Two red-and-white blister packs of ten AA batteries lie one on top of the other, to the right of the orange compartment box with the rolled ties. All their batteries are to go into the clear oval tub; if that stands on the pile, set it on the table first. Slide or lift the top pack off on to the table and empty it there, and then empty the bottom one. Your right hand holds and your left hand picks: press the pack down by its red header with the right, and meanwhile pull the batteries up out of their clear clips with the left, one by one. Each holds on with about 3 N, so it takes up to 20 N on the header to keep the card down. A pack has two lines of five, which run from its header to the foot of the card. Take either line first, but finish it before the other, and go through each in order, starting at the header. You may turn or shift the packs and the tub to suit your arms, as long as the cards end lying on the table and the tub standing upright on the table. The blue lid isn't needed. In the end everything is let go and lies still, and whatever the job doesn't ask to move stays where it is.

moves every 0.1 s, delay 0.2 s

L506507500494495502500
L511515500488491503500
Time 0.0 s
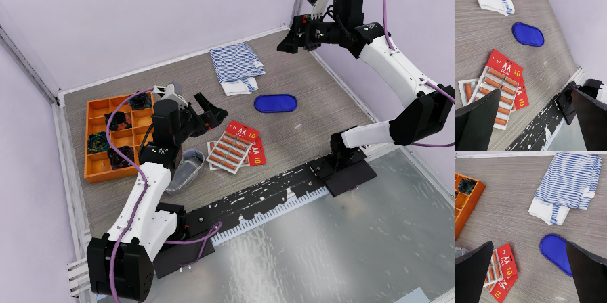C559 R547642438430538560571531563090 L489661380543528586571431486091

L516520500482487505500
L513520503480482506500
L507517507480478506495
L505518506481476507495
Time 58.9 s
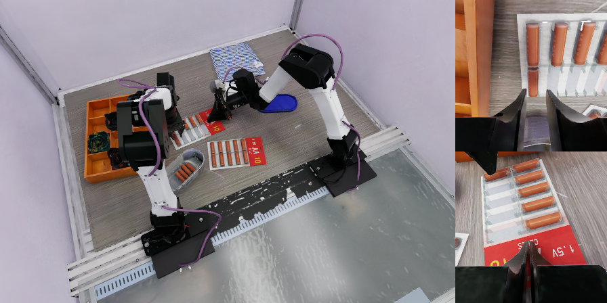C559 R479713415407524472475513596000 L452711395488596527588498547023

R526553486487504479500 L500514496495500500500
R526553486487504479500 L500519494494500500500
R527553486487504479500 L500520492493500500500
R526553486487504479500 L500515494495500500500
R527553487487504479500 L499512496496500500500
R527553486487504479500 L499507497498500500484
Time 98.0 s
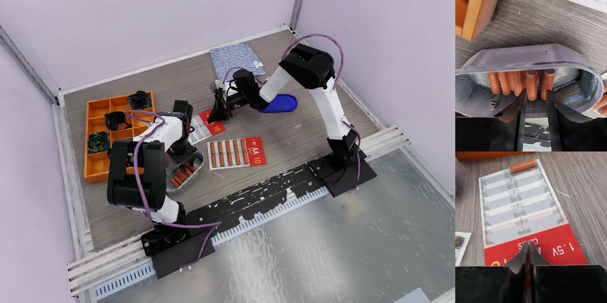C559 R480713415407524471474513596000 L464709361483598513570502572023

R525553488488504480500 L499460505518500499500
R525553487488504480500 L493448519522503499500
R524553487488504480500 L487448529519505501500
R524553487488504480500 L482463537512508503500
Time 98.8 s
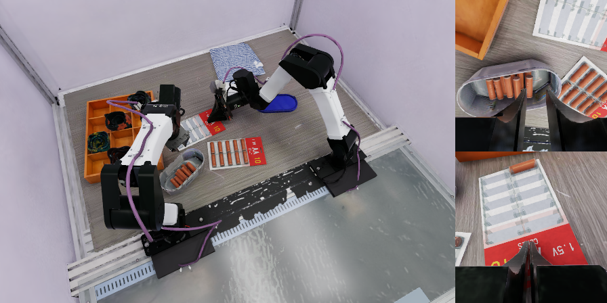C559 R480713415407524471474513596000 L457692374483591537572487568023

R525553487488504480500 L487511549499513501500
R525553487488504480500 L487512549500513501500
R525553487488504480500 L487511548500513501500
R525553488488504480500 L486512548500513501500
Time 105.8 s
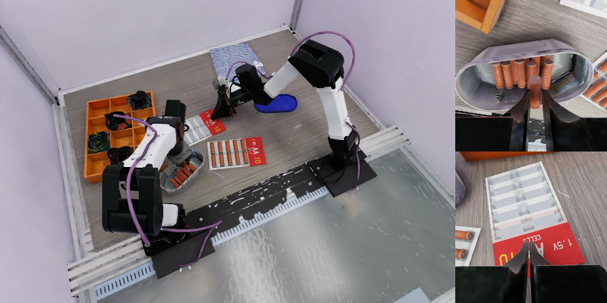C559 R485705414408527471472509596000 L462706360485597518570497571013

R525459479519488517500 L497501499500499503510
R523464480518488517500 L498484498507499502509
R522464481518489517500 L498469498514499501500
R513462489517491518500 L498466497515499501500
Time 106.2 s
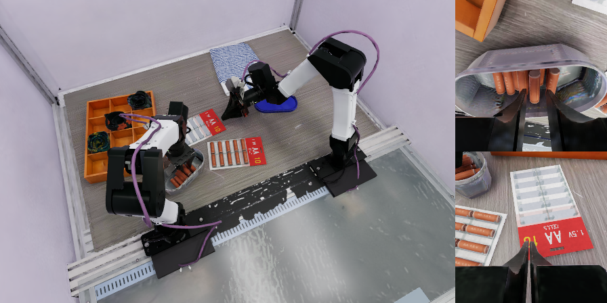C559 R497701406410526466464500593000 L462708360485598516570499571023

R511462490517491518500 L509464498515503500500
R511464490517491517500 L519471496510507500500
R511465491516491517500 L523477496506508500500
R515465487517491517500 L528475502508509499500
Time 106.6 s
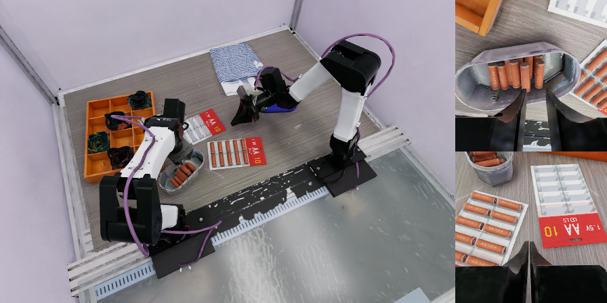C559 R504700400411526462459493591000 L465698362487593534572485568023

R518467485518490517500 L530472507510509499500
R524470480518489517500 L537481509508512499500
R525470478518488517500 L539491510506512500500
R520477479517489516500 L539503512503512500500
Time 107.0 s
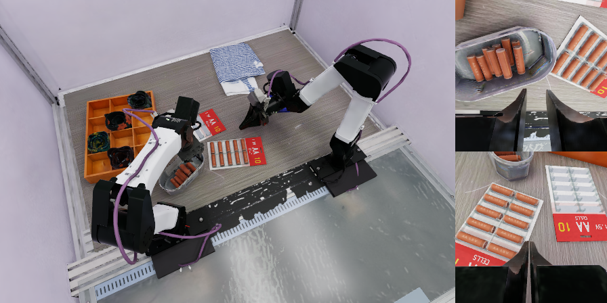C559 R513699393412525459455483588000 L475693363494591541580480556023

R515485479515490515500 L538510515502511501500
R502497483512492514500 L540510519502511500500
R491505487510493514500 L542506522503512499500
R481505493510494516500 L544504524504512498500
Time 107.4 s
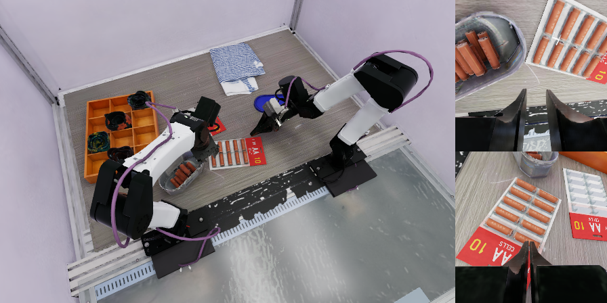C559 R522701386414526456450477584000 L487698365499593537588483544023

R478499499511495516500 L545503523503513498500
R477490507511497518500 L547504521503515498500
R483487509509500514500 L548504519502516498500
R489492506505500508500 L546504517501516497500
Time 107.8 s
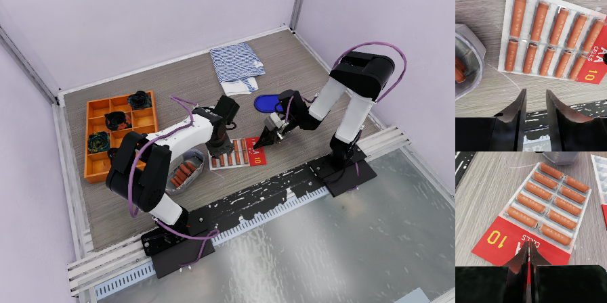C559 R523711381416526452446478581000 L499703370503593535593485534023

R493491504504500506500 L534500512502513497500
R493493503503500504500 L530499511502512497500
R495496502501500502500 L527497508502511498500
R497500501500501501500 L528497509501511498500
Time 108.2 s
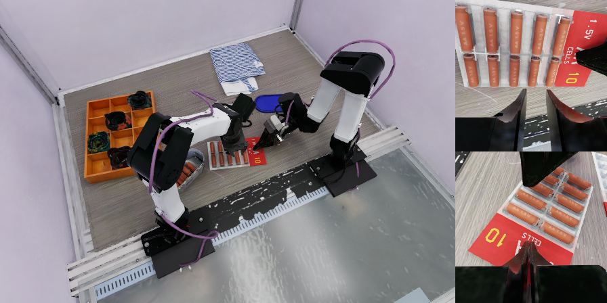C559 R523713381416527453447478582000 L509707374507594533596484523023

R498502500499501499500 L526497508501510498500
R499503500 L518496504501508498500
R498502500 L511497501501506499500
R498502500 L508498499500504500500
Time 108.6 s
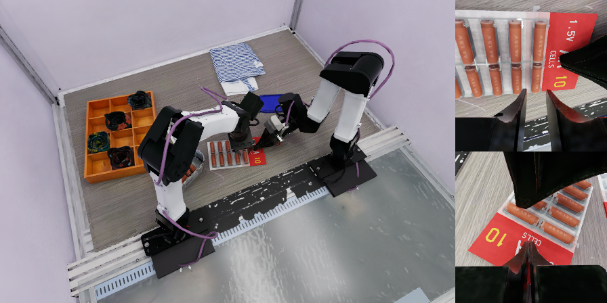C559 R523713380416526453447477582000 L515709377510594532597484516023

R498502500 L506501499500503501500
R498503500 L505502499499503501500
R498502500 L504502498499503501500
R498502500 L504501499
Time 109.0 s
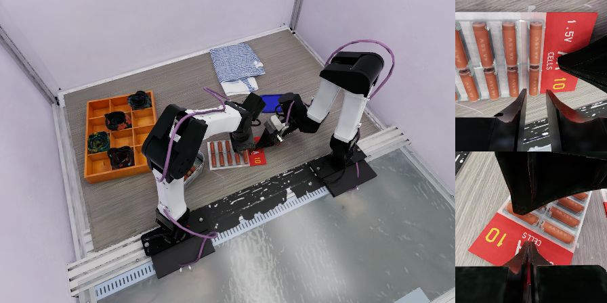C559 R523713380416526453447477582000 L516711376509595530598486515023

R498502500 L504498500
R498503500 L505495500
R498502500 L505494500
R498502500 L504494500
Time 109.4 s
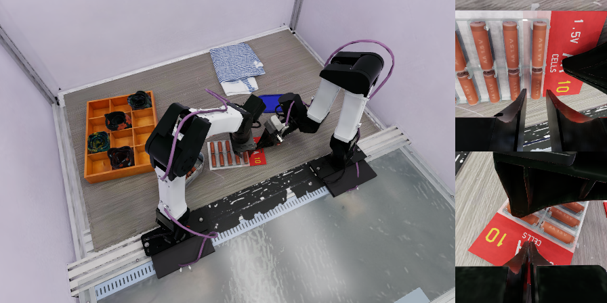C559 R523713380416526453447477582000 L515712376508596528598487516023

R498502500 L504494500
R498502500 L504494500
R498502500 L504494500
R498502500 L504494500
R498502500 L503494501
R498502500 L502495501
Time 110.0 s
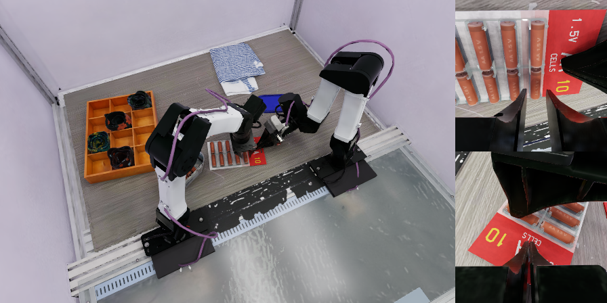C559 R523713380416526453447477582000 L516712376509595528598487514023

R498502500 L501495501
R498502500 L500496500
R498502500 L500496500
R498502500 L500496500
R498502500 L500497500
R498502500
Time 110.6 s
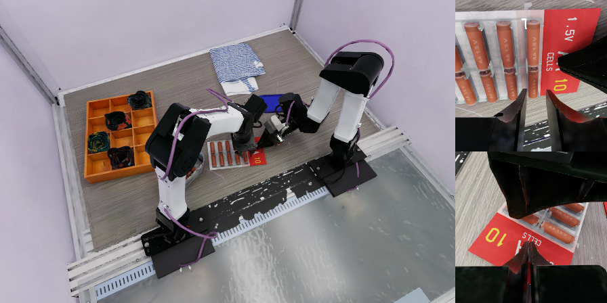C559 R523713380416526453447477582000 L517711376510595529598486513023

R498502500
R498502500
R498502500
R508514497496503492500 L500508499497500502500
R517525494493505486500 L500515499496501504500
R525535491490507480500 L499520497494501505500
R534546488487509474500 L496527494493501506500
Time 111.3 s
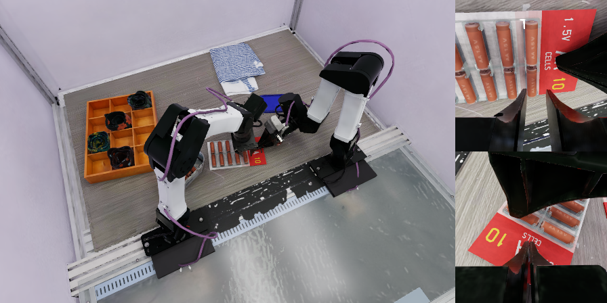C559 R523713380416526453447477582000 L517710377510595530598485513023

R533545488487509474500 L494528492493500506500
R533544487487508474500 L494524493494500505500
R531542488487508474500 L495518494495500504484
R530542488487508474500 L495516495496500504484
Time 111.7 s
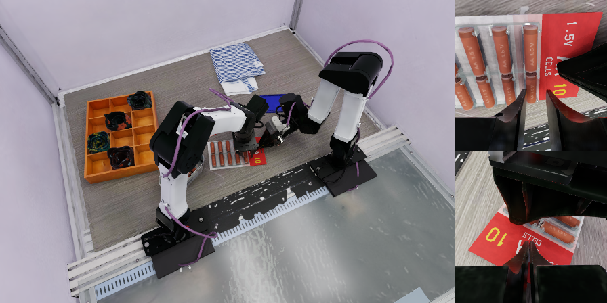C559 R523713380415526453448476582000 L517714376508596527598488513023

R531544487487508474500 L496514496496500503489
R532544487486508473500 L498513496497500502494
R531543487487508474500 L498513496496500502494
R530542488487508474500 L498513496496500502494
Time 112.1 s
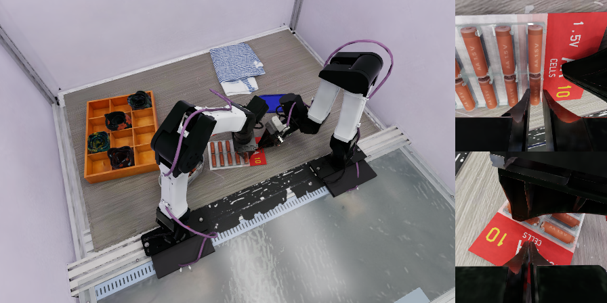C559 R523713380415526453448476582000 L517715376506596526599490513013

R532544487486508473500 L501504499498500501490
R531543488487508474500 L503495502500500499490
R532544487487508473500 L504483503503500497490
R532544486486508473500 L505471503506500494490
R532544487486508473500 L494463501508497494490
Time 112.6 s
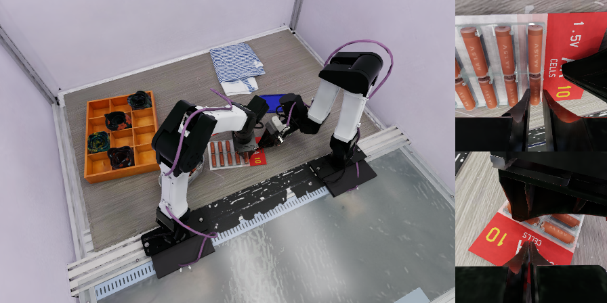C559 R523713380415526453448476582000 L516715376506596526599491513013

R532544488486509473500 L483455498510493493490
R532544487487508473500 L476457495509491493490
R532544487486508473500 L465467490507488496490
R531544487487508473500 L457476489505485498490
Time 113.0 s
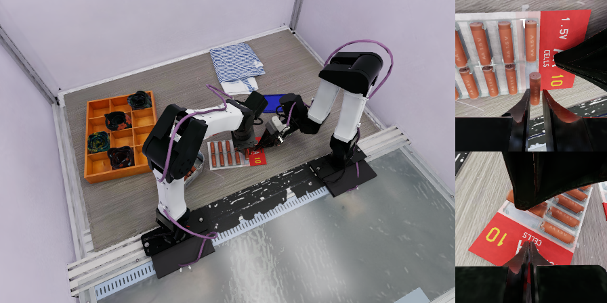C559 R523713380415526453448476582000 L516704376512593534598483513013

R532544487487508473500 L454482486503484500490
R532544486486508473500 L452483486504483500490
R532544488486509473500 L451482487505482500490
R532544488487509473500 L446490485502481502490
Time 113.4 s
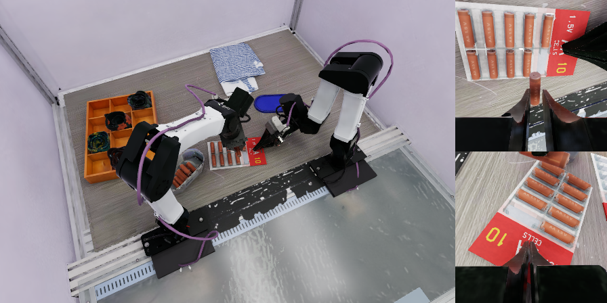C559 R523713380415526453448476582000 L506695373513591540595477522013

R532544488487508473500 L444496484500480504490
R531543488487508474500 L443501483498480505490
R531543488487509473500 L443506480497480506490
R532544487486508473500 L443507479496480506490
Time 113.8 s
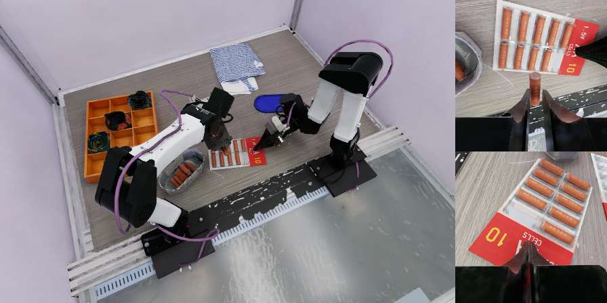C559 R523713380415526453448476582000 L493691370507589545590475536013

R531543488487508473500 L444506479497480506490
R531544489487509473500 L445506479496481506490
R532544487486508473500 L445508478496481506490
R532544487486508473500 L445509477496481506490
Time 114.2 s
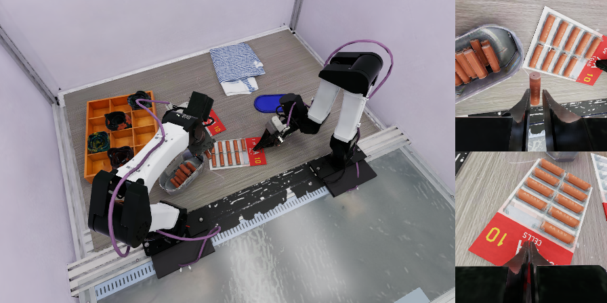C559 R523713380415526453448476582000 L478690366498590544583477551013

R532544488486509473500 L445510476496482506490
R532544486486508473500 L454522478490487506490
R532544486486508473500 L463534481485492506490
R531544487487508473500 L479548485479497505490
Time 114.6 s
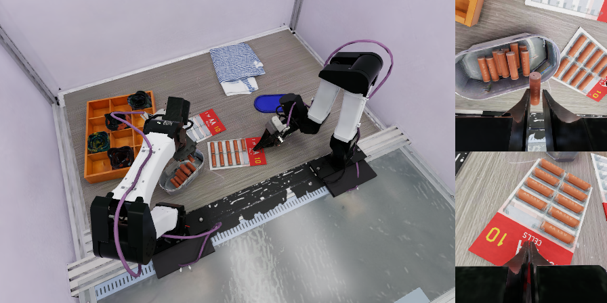C559 R523713380415526453448476582000 L463691362487590542571479567013

R532544488487508473500 L490555487476500503490
R532544488486509473500 L496544493481501502490
R532544488486509473500 L497529497489500502490
R532544487486508473500 L497511500497500501514
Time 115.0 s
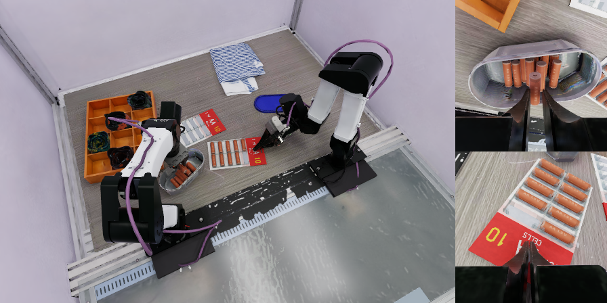C559 R523713380415526453448476582000 L459705358484597518570499571013

R531543487487508473500 L497505500500500501510
R531544487487508473500 L497504497499500501509
R532544486486508473500 L497504497
R532544488486509473500 L497504496
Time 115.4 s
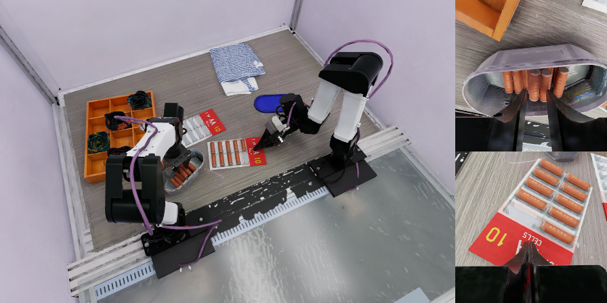C559 R523713380415526453448476582000 L459707359484597517570500571023

R532544488486509473500 L497504496
R532544488486509473500 L497490497505499501500
R531543488487508474500 L497476497512499501500
R531543488487508474500 L504465500517501500500
